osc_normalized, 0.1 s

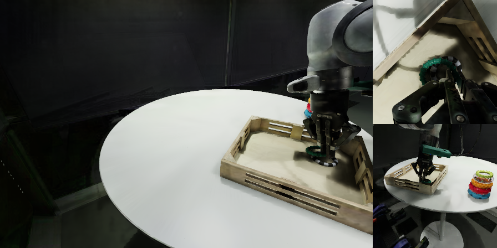R 422 68 33, -28 2 -96, -92 28 28, 12. Camera 281 573 350, 76 -43 -48, -51 -86 -5

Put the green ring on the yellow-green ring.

[0.004, -0.006, 0.070, 0.000, 0.000, 0.000, 1.00]
